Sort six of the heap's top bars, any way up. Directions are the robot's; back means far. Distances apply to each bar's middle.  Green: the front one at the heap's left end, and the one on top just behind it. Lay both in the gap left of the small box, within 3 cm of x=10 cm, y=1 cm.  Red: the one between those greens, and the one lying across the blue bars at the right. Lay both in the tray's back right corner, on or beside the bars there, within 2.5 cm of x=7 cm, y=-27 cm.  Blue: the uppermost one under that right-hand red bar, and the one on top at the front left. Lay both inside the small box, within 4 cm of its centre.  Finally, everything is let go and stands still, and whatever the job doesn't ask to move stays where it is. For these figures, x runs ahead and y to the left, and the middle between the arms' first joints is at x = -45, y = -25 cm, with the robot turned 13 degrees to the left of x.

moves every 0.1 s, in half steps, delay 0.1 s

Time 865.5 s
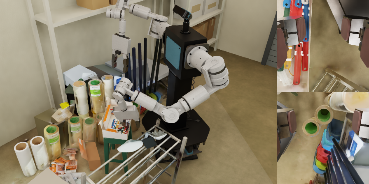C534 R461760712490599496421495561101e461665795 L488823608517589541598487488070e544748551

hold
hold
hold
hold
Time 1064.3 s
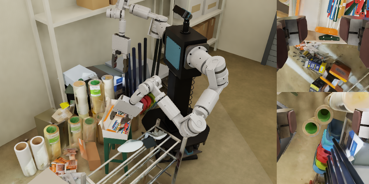C534 R461760712490599496421495561101e461665795 L462789588459582540588547492073e566739509

L499500498500500500521
hold
hold
hold
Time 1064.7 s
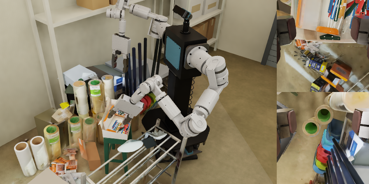C534 R461760712490599496421495561101e461665795 L462789587459582539588548492102e567739509

hold
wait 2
L501504502501500497500e493498503
L500512509500500491500e475494516
L500522518500498480500e449488533
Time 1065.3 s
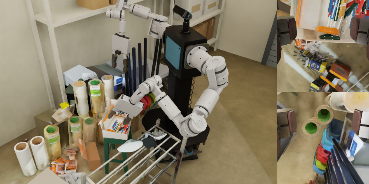C534 R461760712490599496421495561101e461665795 L462790587460583539588546492101e565739510

L502528528498498472500e428480549
L511530537496500469500e417474563
L522528543495500465500e415468573
L533522542491500462500e414462580
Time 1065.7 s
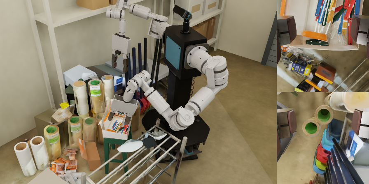C534 R461760712490599496421495561101e461665795 L465796593478590537596526492102e551735520

L540514539488502461500e420458584
L545506534488502466500e430458581
L543500526489502472500e449464570
L535498519490502478500e462470555
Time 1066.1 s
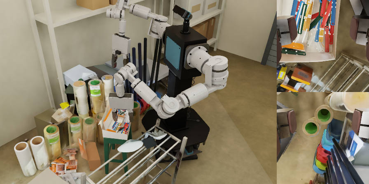C534 R461760712490599496421495561101e461665795 L474800600503595530600499491101e536727536

L521496512493500486500e477478535
L507498506497500495500e490492516
hold
hold
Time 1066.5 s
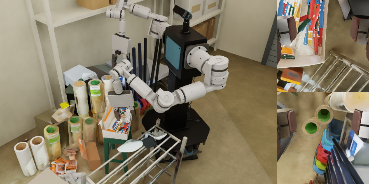C534 R461760712490599496421495561101e461665795 L478799602512596526599490490101e532723543

hold
hold
hold
hold
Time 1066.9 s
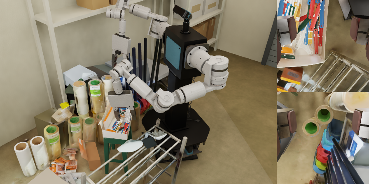C534 R461760712490599496421495561101e461665795 L478799602512596526599490490102e532724543

hold
hold
hold
hold
hold
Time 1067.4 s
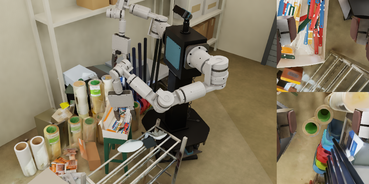C534 R461760712490599496421495561101e461665795 L478799602512596526599490490102e532724543

hold
hold
hold
hold
hold
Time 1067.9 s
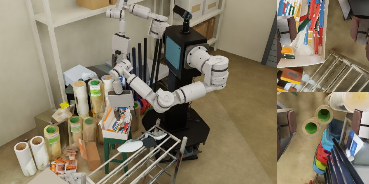C534 R461760712490599496421495561101e461665795 L478799602512596526599490490101e532724543

hold
hold
hold
hold
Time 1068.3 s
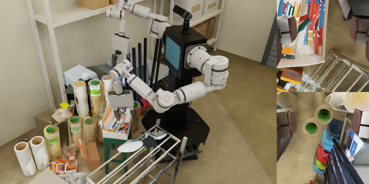C534 R461760712490599496421495561101e461665795 L478799602512596526599490490101e532724543

hold
hold
hold
hold
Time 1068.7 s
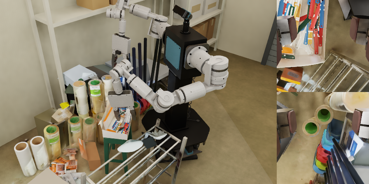C534 R461760712490599496421495561101e461665795 L478799602512596526599490490102e532724543

hold
hold
hold
hold
hold
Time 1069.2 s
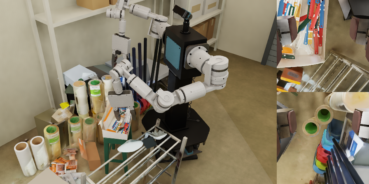C534 R461760712490599496421495561101e461665795 L478799602512596526599490490101e532724543

hold
hold
hold
hold
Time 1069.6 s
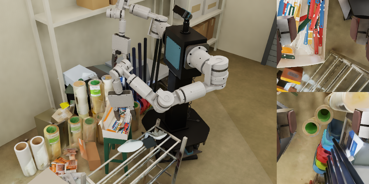C534 R461760712490599496421495561101e461665795 L478799602512596526599490490101e532724543

hold
hold
hold
hold
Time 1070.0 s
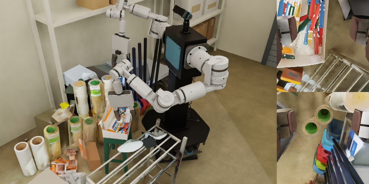C534 R461760712490599496421495561101e461665795 L478799602512596526599490490101e532724543

hold
hold
hold
hold
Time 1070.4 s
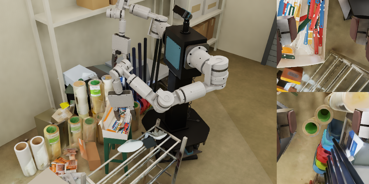C534 R461760712490599496421495561101e461665795 L478799602512596526599490490102e532724543

L503510501496502502500
L506522504494506505500
L509528505494506505500
L508530503494506505500
L506530504494506505500
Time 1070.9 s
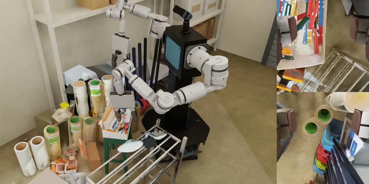C534 R461760712490599496421495561101e461665795 L479803602510597522599493487101e533726543

L507528506492506506500
L508528503492506506500e509530515
L509528505494506505500e512532516
L510528507494506505500
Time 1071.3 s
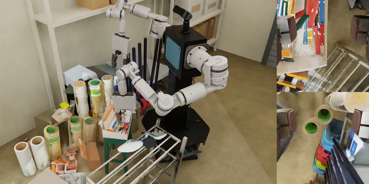C534 R461760712490599496421495561101e461665795 L480810603506599516599497484101e535731545

L507526506494506505500
L509524505495504504500
L506522504495504504500
L505518502495504504500e510528517
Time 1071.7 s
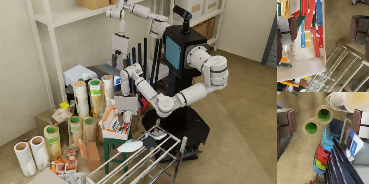C534 R461760712490599496421495561101e461665795 L482815603503599512598499480101e536735546

L505516502495504504500e512528521
L508516507
L506516504497502504500
L503514501497502504500
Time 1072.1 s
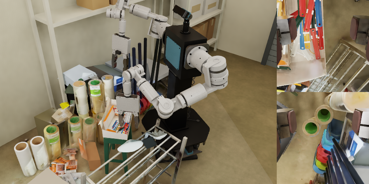C534 R461760712490599496421495561101e461665795 L482818604500600509598501478102e538740549

L504512500496502502500
L503510501496502502500e508518518
L503510501e511522519
L505510506499502503500
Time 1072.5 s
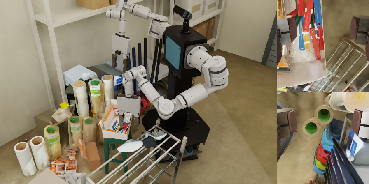C534 R461760712490599496421495561101e461665795 L482820604498600506597503477102e540742550

L504508503
L503508501
L502506499498502501500
L503506501e505514515
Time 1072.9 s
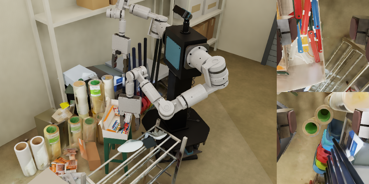C534 R461760712490599496421495561101e461665795 L483822604498600506597504475101e541745552

L501506502e508516518
L503506505498500501500
L503504501
L503504501
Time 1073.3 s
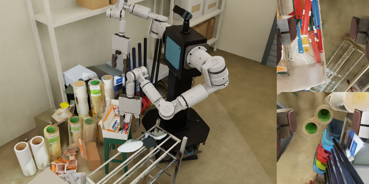C534 R461760712490599496421495561101e461665795 L483823604496600504597505475101e542747554

L503506501498502501500
L501506502
L501504502
L500504500499500503500e510514511
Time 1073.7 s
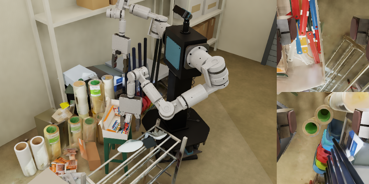C534 R461760712490599496421495561101e461665795 L484824604496600503596504474102e543747554

L502504499e512516512
L504506505
L501504502
hold
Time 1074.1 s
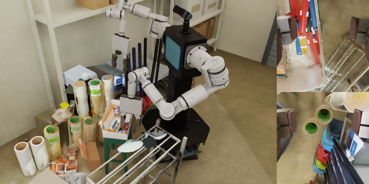C534 R461760712490599496421495561101e461665795 L484825605495600503596506474101e544749556

hold
hold
hold
hold
hold
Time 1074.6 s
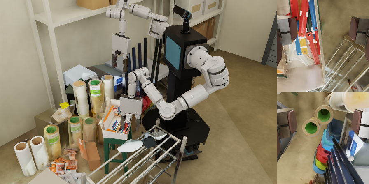C534 R461760712490599496421495561101e461665795 L484825605495600503596506474101e544749556

hold
hold
hold
hold
hold
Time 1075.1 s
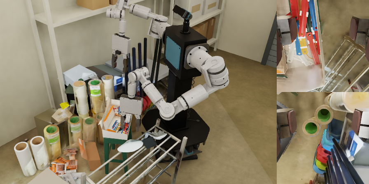C534 R461760712490599496421495561101e461665795 L484825605495600503596506474101e544749556

hold
hold
hold
hold
